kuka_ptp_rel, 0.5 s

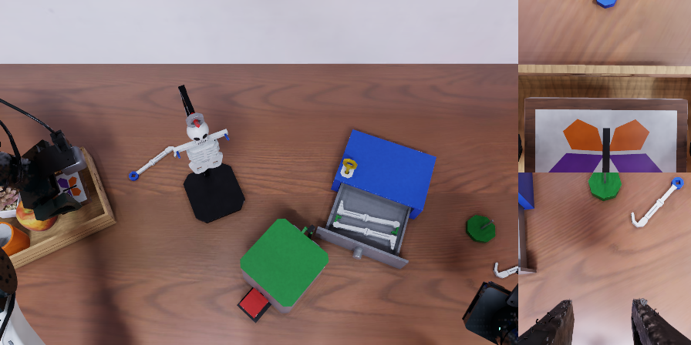R joints -27 40 43 -58 1 0, 172 -347 173, 50 -28 -82, -48 -88 0, 38. L joints 26 129 101 -64 26 90, 412 381 68, 19 -38 -91, -89 -45 0, 89. Camera 74 -4 803, 44 1 -90, 0 -100 -1

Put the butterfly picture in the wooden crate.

R: GRIP(38.0)
L: PTP_REL {A1 -0.31, A2 2.45, A3 -3.48, A4 7.12, A5 0.10, A6 -0.33}
L: GRIP(77.6)
